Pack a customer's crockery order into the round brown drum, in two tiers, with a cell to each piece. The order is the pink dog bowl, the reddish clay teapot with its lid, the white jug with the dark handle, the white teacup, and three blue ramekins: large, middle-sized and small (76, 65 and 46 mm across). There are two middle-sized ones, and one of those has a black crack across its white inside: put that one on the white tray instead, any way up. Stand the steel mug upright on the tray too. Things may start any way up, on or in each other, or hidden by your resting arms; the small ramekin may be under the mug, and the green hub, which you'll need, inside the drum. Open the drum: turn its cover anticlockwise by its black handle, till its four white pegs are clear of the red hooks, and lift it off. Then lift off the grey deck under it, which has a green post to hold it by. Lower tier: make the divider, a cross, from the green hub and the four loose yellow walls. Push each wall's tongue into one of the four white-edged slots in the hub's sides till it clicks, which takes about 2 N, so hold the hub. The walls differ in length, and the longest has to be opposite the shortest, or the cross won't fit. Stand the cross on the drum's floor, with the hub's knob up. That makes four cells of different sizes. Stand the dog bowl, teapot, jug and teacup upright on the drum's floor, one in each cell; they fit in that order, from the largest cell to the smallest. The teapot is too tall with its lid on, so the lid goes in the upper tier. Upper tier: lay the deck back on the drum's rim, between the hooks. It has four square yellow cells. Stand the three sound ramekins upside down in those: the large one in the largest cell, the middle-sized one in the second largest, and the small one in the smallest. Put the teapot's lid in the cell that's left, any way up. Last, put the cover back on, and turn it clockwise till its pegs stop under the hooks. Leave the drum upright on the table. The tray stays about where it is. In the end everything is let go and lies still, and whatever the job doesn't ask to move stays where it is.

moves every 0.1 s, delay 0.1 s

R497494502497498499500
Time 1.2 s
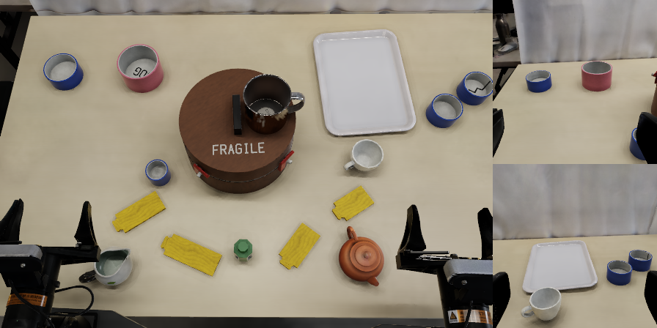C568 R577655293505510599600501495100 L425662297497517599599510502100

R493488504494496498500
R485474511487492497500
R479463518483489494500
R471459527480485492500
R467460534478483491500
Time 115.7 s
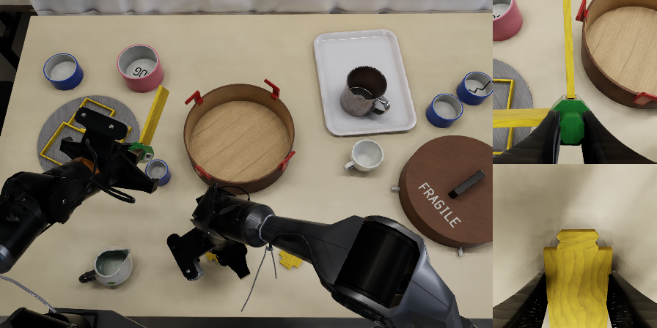C568 R491709290499600500450500586043 L453669322524576561591506458018

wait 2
R500500500500500500525 L501497499499497495490
R500500500500500500525 L501494499498493491490
R500494500500500500517 L504486498495485481490
R500488500 L505479498492478472490
R502478499 L508473497489474465490
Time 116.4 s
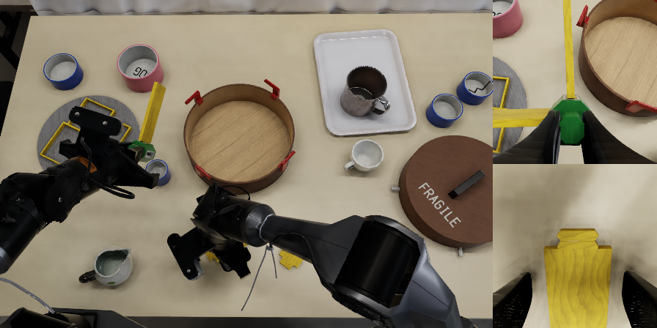C568 R491709290499600500450500586067 L454667322526575561594494467018

R504468498 L511471497488473462490
R515469493502500503500 L513470496487474460490
R525474489504499506500 L514469495486475459490
R539483484506498509500 L515468494485477458490
R544489483507497511500 L517468493485479458490
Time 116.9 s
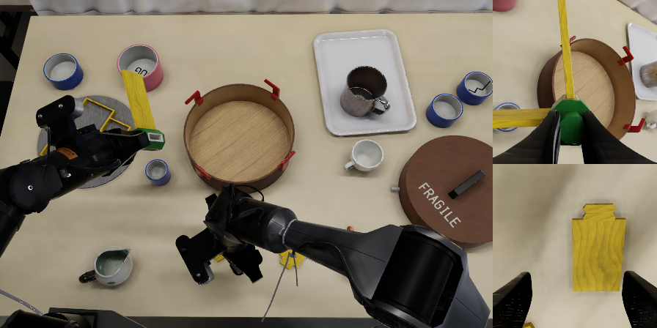C568 R497700287496600501450497586067 L458655323539568562583445507018

R546487487511495515500 L517471492483481458490
R547483490514493518500 L518473491482482458490
R544481502514487512500 L518479489479484458490
R542482512513482504500 L518484487477485458490
R534489521503478490500 L516499484474487461490
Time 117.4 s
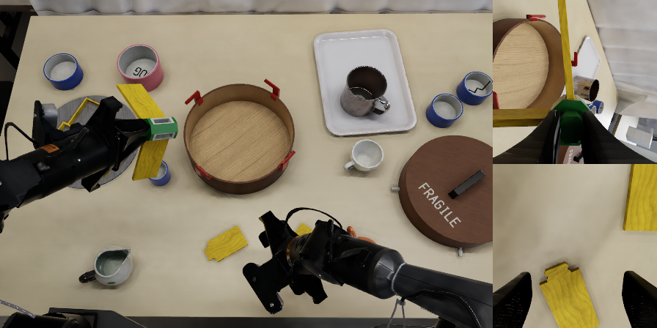C568 R518695282479597514443476579067 L463645321556556562535417544018

R528495524494477479500 L515512481471488464490
R520499519489481478500 L512520481475492473490
R515499513488486481500 L510521483479495480490
R509499506492492489500 L508513488488498488490
R505498503496496494500 L506506491493500493490
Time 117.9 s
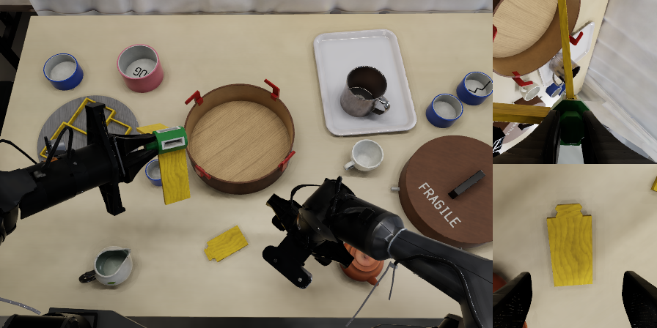C568 R526694290496600504423494563067 L466649316565551556495429571018

R503498501498498497500 L505503494496502496490
R502498501 L505501495497502497490
R501498502 L505501495498502498490
R501498501 L505501495498502498490
R501498501 L504501495498502498490
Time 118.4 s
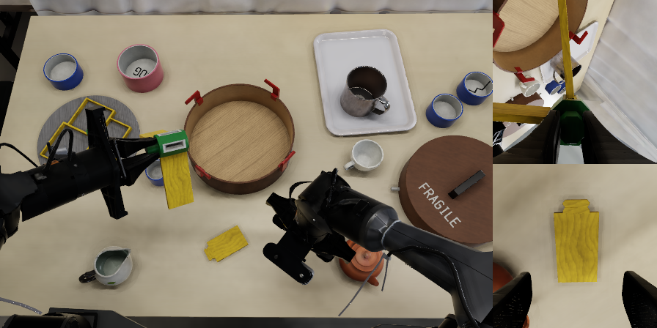C568 R527694290498600501421498561067 L466650316566551555492432573018

L503502496
L502501498
hold
hold
hold
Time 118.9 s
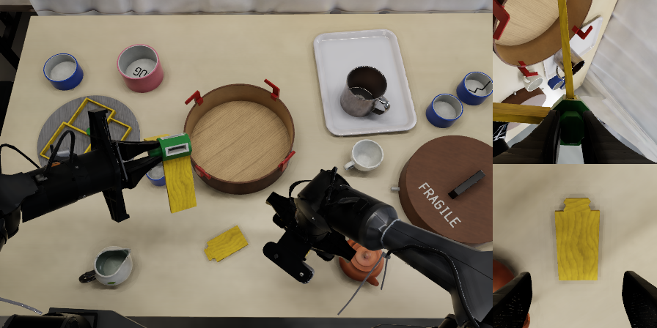C568 R528693290499600501421499561067 L467650314568551553492433574018

R500504501
R500508501
R499517501
R499525501
R500530501
R501531500
R500529500
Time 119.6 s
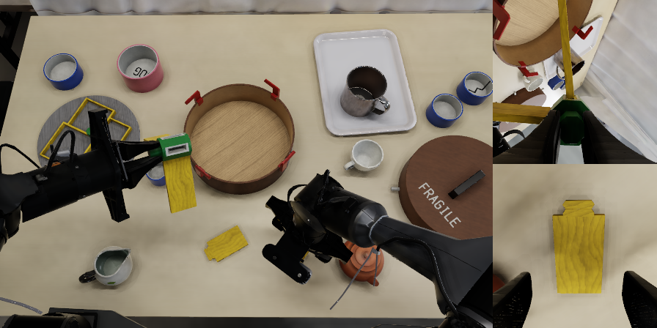C568 R528701290501600499421501561067 L467650314568551553492433574018

R500526500
R500521499501499501500
R500517499
R500513499
R500510499
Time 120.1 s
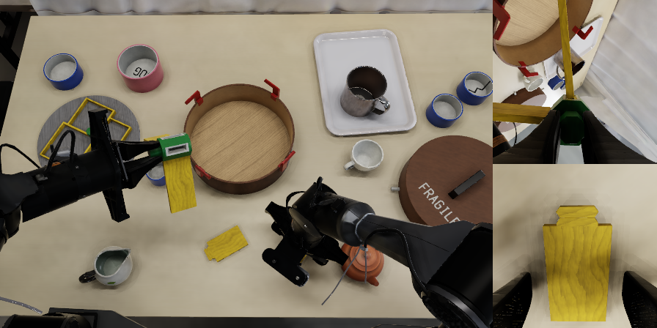C568 R528709291500600500421500561067 L467650314568551553492434574018

R501506498
R501504498
R501504498
R501504498
R501504498
R501504498
R501504498
R501504498
R501504498500500500466
R501504498500500500466
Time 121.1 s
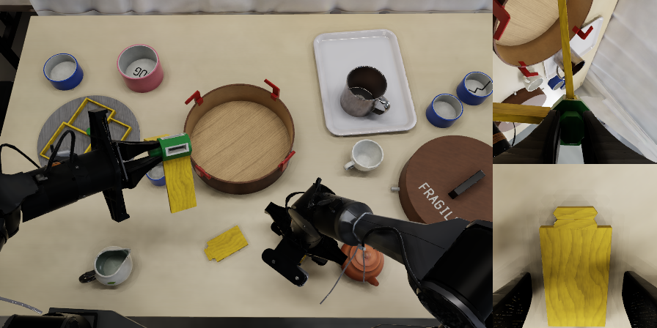C568 R527710291500600500421500561061 L467650314568551553492434574018

R502504497500500500480
R502504497500500500491
R502504497500500500491
R502504497500500500491
R502504497
R502504497
R502504497
R502504497
R502504497
R502504497
R502504497
R502504497
R502498497 L506501490501503500490
R501492498 L511503480502505500490
R505479495501498500490 L521510460501511500490
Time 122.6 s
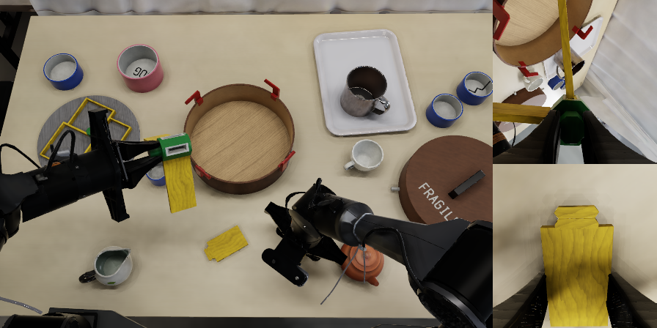C568 R527710291499600501421499561043 L468650314568551553493433574018

R508466494503497501490 L529516444500515500490
R517454490509493504490 L536528445492519501490
R524450487513489506490 L540538453486522503490
R524443490520486509490 L541542475481520505490
R519438496525485512490 L542545491478518507490
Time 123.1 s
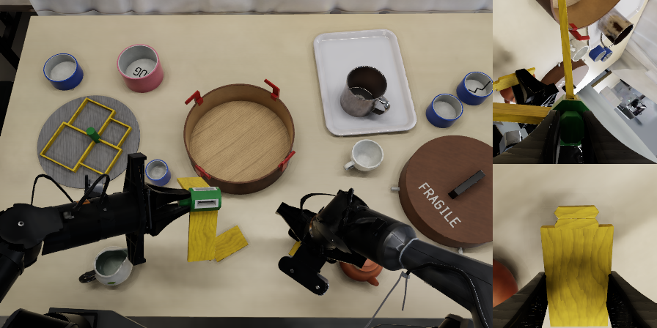C568 R532695289493599512417487554043 L481659295578555531512438578018

R509431506529486514490 L535533503484513506490
R502428512530487514490 L528522508490509504490
R490431522527488510490 L516510505495505502490
R481434530523488506490 L508505502498502501490
R466447542517490501490 L503502499
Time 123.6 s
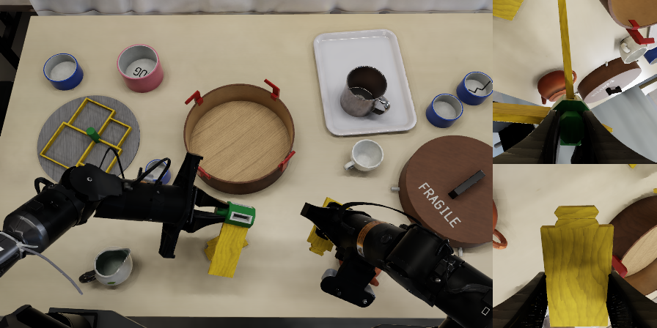C568 R535669293473586544413459527043 L492671296576564507529456585018

R457460549512491497490 L501501498
R450479553506494496490
R445490554503495496490
R449497541502497498490
R454501529502498500490
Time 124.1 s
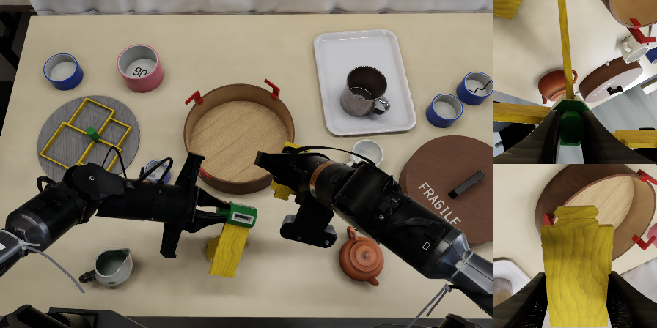C568 R518660314473582550409462514043 L493671296576565506530456585018

R467504506
R476504491502500503490
R483502483502500503490
R488503482501500503490
R492502485
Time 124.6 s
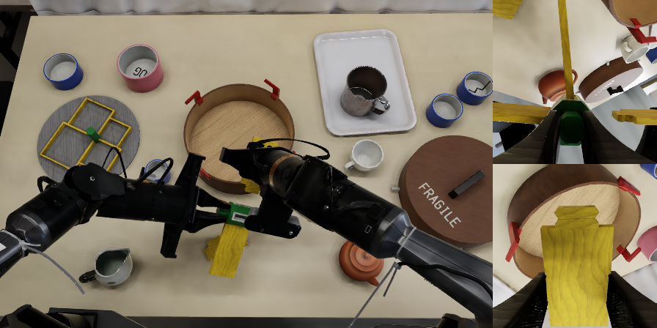C568 R507664315474582550408464512043 L493671296576565507530456585018

R494499489501500503490
R495495493502500503490
R495493496502500503490
R496492498502500503490
R497492498501500503490
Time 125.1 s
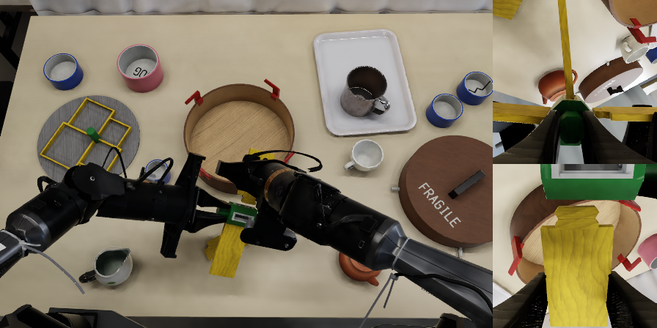C568 R506666312475583550407464512043 L493671296576565507530456585018

R497492498501500503490
R497493498501500503490
R497494499501500503490
R498496499
R499498500
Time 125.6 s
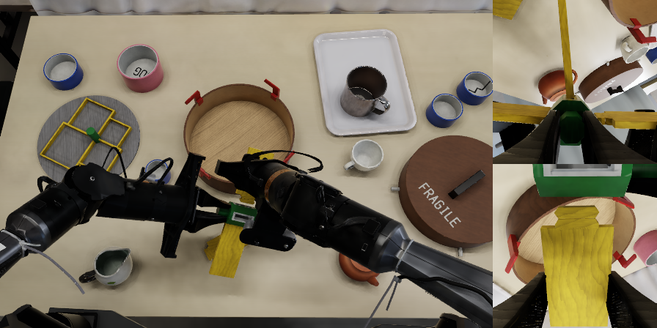C568 R506664312473581551408462511043 L493671296576565507530456585018

hold
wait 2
R499502499500501500490
R498504498501502501490
R498503499
R499502500
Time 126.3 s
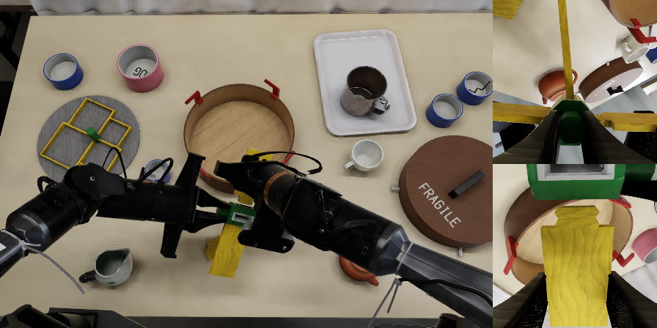C568 R505664311472581552409461512043 L493671296576565507530456585018

hold
hold
hold
hold
R500501500
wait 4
R500502499
R499502498
R499502498
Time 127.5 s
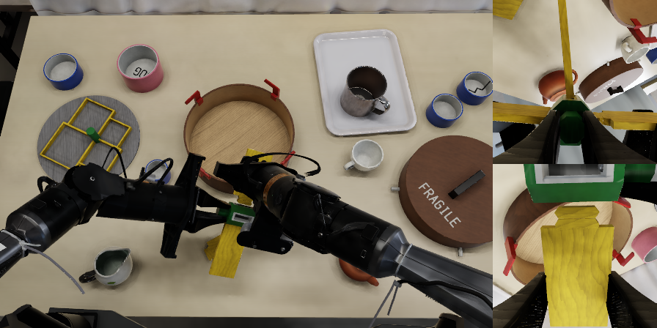C568 R505665311472580553409460513043 L493671296576565507530456585018

R499502498
R499502498
R499502497
R498503495
R498503493
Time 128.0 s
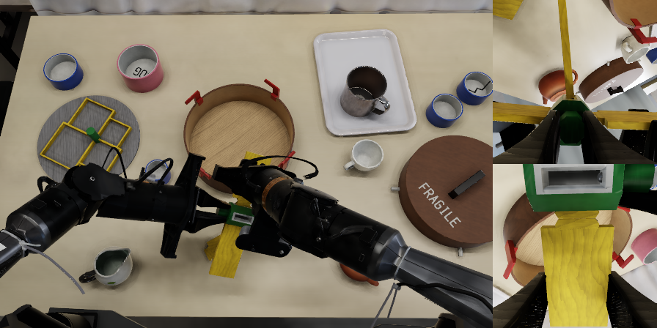C568 R504665310472580553409460512043 L493671296576565506530456585018

R498504493
R498504493 L501498503
R497504492 L501496506
R496503491 L502495507
R496503491 L503494509
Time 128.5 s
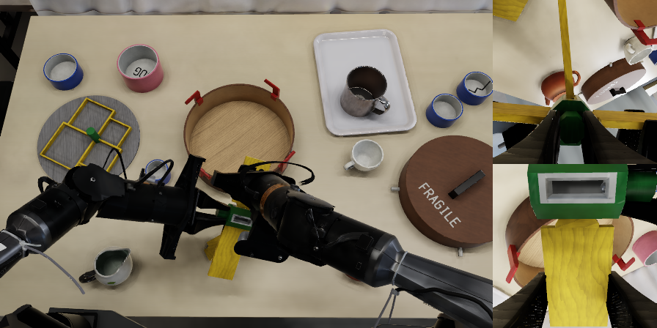C568 R504667308473580554409461512043 L492672295575565506531457585018

R496503491 L503493510
R497501494 L503494507
R497500496 L502494506
R498498498 L502495504
R499497501 L501496501
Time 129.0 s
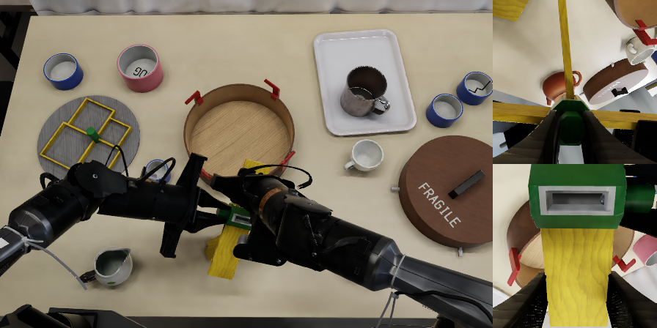C568 R504667308474580554409461513043 L493672296575566504532458585018

R499497501 L501497501
R499497501 L500496502
R499496501 L500496503
R498496502 L500495503
R499496502 L500495504
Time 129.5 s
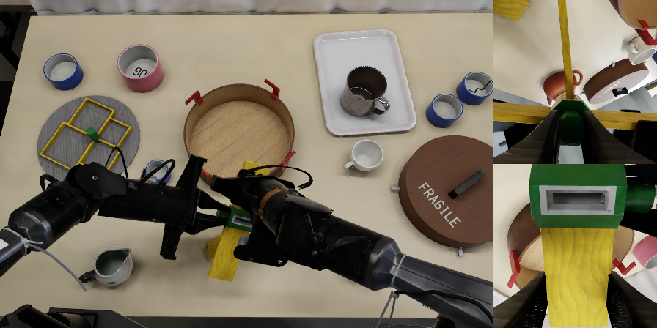C568 R504667307473580553409461512043 L493672295575566504531459586018

R499496502 L500495504
R499497501 L501496503
R499498500 L501497501
R499498500 L501498501
hold
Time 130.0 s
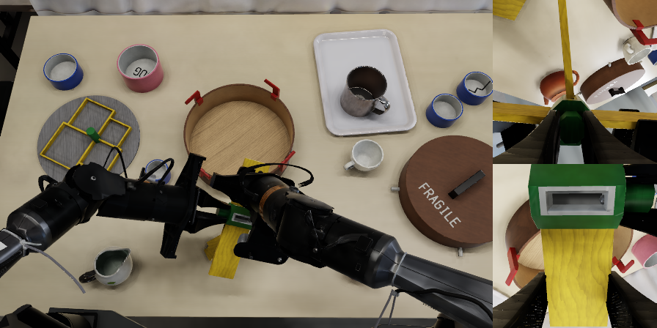C568 R504667308473580553409461512043 L493671296576565506530457585018

hold
hold
hold
R500500499500500501514
R500500499500500501511
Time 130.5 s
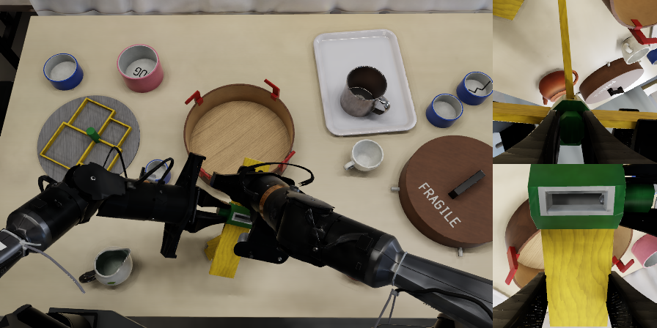C568 R504667308473580553409461512045 L493671296576565506530457585018

R500500499500500500506
hold
hold
hold
R502496497
R503491494
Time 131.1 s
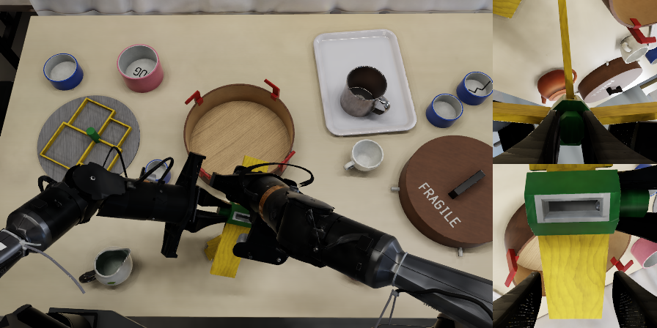C568 R503666307472580553409460513053 L493671296576565507529457585018

R507485488499502501500 L497500501500499500490
R511480484497504502500 L495499502499497500490
R511487483491513507516 L483494507497487498490
R511496483485521512516 L472490511494478496490
R509507484480530516508 L458484515492467491490
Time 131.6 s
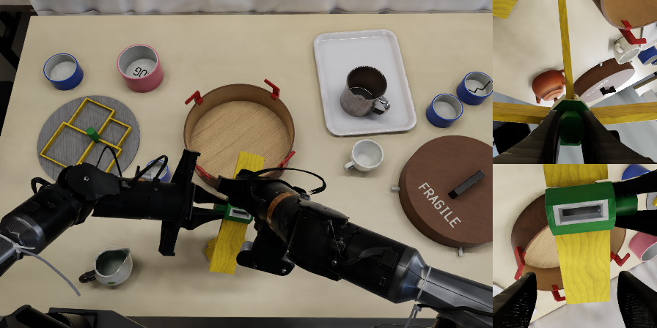C568 R506661302471581551413456520064 L490669298577563512523456587018

R507513485477534519500 L450481518491460488490
R507517485476537519500 L446475517492457484490
R509519486475538519500 L445471515494456482490
R508518487475539518500 L446469511496458479490
R507516487475539518500 L447468509497460477490
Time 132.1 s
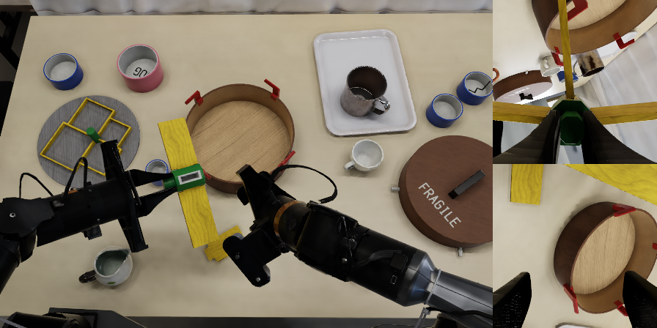C568 R507664296470586541447449568068 L470657305570551549467463587018

R505515487475540518500 L462471515493467473490
R505514487475540517500 L478474522490474468490
R504514488475540516500 L503479533481484467490
R503513488476540515500 L519483543474490468490
R502513488476541514500 L524490540475495475490
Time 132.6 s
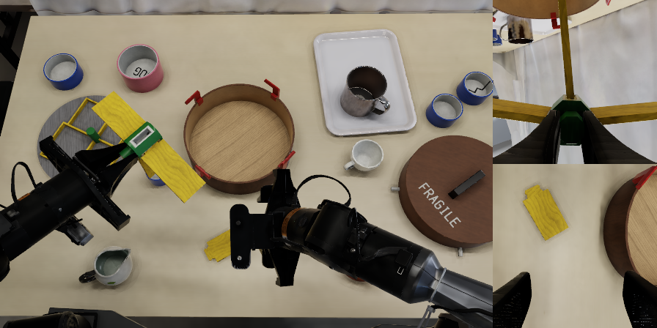C568 R509670290468590528504471596068 L459645313562536570428492568018

R502513489475541514500 L523495532478497482490
R502513490475541513500 L515501517486499490490
R502513490475541512500 L508501508492499495490
R501512490475542511500 L503504503496499498490
R500512491475542510500 L501505502497499499490
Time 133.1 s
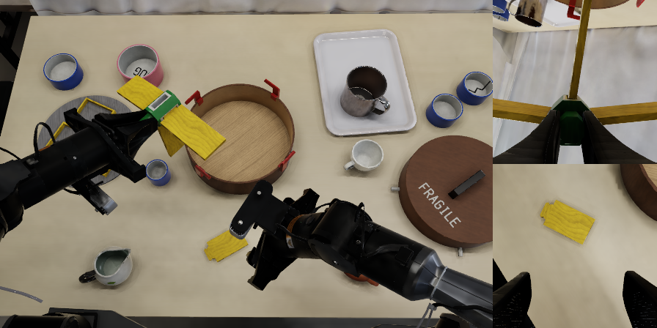C568 R509674285465592517558507581068 L466643323567538564426520565018

R500512492474542509500 L501505502497500499490
R499513493474542508500 L501505502497500499490
R498514493473542506500 L501503501
R498515494473542505500
R497516495473541504500
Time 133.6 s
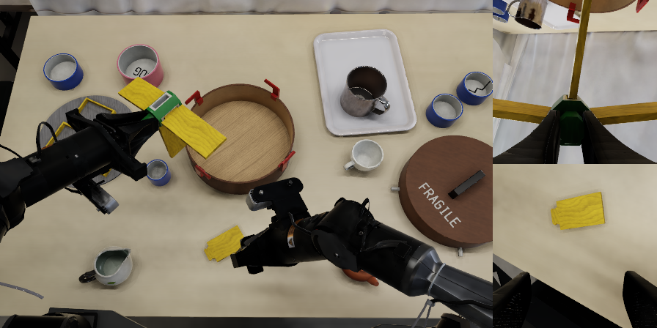C568 R507677282460591508589536528068 L466644324566539564426522564018

R497517496473541504500
R495517498473541503500
R494516499473542502500
R492516502473542501500
R490516504472542501500
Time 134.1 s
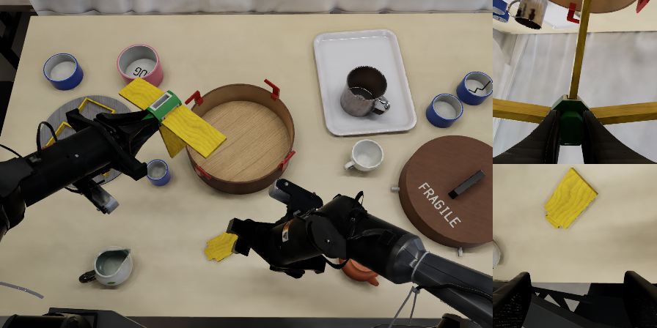C568 R505681280457590499584540463068 L466644324566540563426522564018

R486517508472542500500
R482516511473541500500
R475516519474541500500
R470517525475540500500
R471515526480533501500
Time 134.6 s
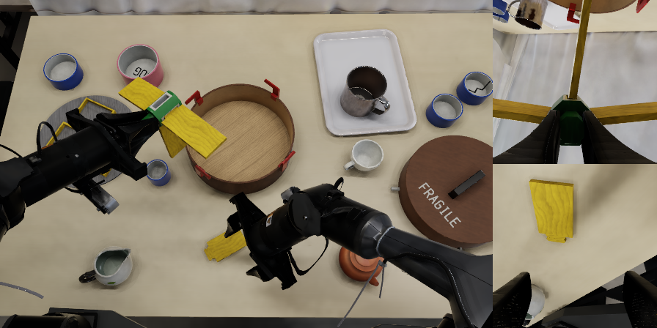C568 R498688284454588491547516413068 L466644324566540563426522564018

R475514523485525501500
R486509515491514500500
R493505509495507500500
R499503504498503500500
R500503503
